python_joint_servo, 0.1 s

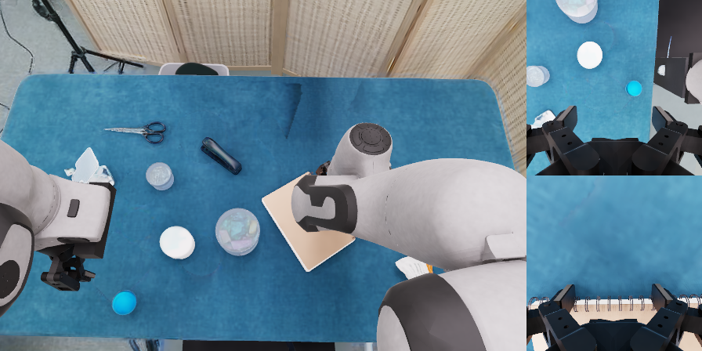R joints 10 24 -4 -137 5 160 15, 492 -204 11, -1 0 -100, -85 -52 1, 85. L joints -1 -40 0 -154 -1 112 45, 322 240 298, -4 -2 -100, -100 2 4, 85. Camera 212 -27 884, 37 0 -93, 1 -100 1
right.servo_j([0.170, 0.416, -0.064, -2.390, 0.084, 2.795, 0.267])
right.gripper.move(0.085)
left.servo_j([-0.018, -0.697, -0.002, -2.694, -0.020, 1.955, 0.792])
left.gripper.move(0.085)

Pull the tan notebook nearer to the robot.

right.servo_j([0.168, 0.391, -0.069, -2.398, 0.080, 2.780, 0.267])
left.servo_j([-0.019, -0.677, -0.003, -2.691, -0.020, 1.972, 0.792])
